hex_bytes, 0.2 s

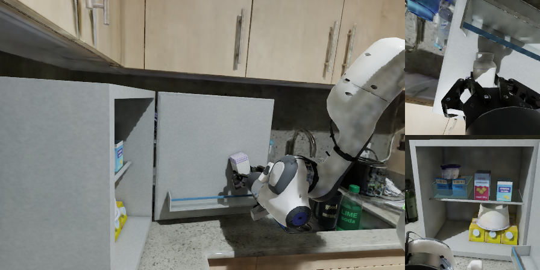R 174 272 830, -23 -1 97, -91 35 -22, 57. Camera 489, 1 17 99, 100 -6 0

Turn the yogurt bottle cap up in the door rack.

80C8017FC7F57FA341CAB
